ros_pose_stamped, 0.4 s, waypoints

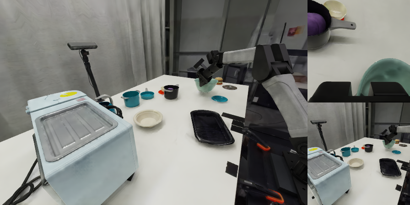R 424 -441 94, 64 -31 -70, -15 -95 28, 3. Camera 265 423 388, 50 -73 -46, -84 -54 -5
pose: {position: {x: 0.4242, y: -0.4407, z: 0.0941}, orientation: {x: 0.922, y: -0.019, z: 0.353, w: 0.158}}
gripper: {position: 0.0034}

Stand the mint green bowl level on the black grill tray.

pose: {position: {x: 0.4287, y: -0.4380, z: 0.1299}, orientation: {x: 0.911, y: -0.013, z: 0.370, w: 0.181}}
gripper: {position: 0.0000}
